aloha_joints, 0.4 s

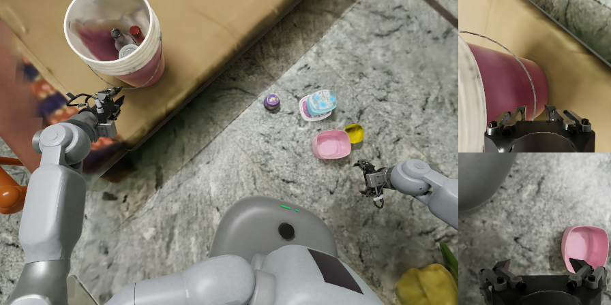R joints -125 -50 71 110 26 -26 -50, 392 -183 341, 0 1 -100, 87 49 0, 95. L joints 5 32 42 -93 -14 -12 31, 368 720 557, 68 17 -71, -69 -18 -70, 30. Camera 213 280 1305, 11 5 -99, 33 -94 -1
[0.088, 0.564, 0.735, -1.632, -0.248, -0.202, 0.547, 0.31, -2.186, -0.875, 1.245, 1.923, 0.447, -0.447, -0.869, 0.99]

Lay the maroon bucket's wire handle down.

[0.080, 0.696, 0.626, -1.680, -0.322, -0.247, 0.670, 1.00, -2.186, -0.875, 1.245, 1.923, 0.447, -0.447, -0.869, 1.00]
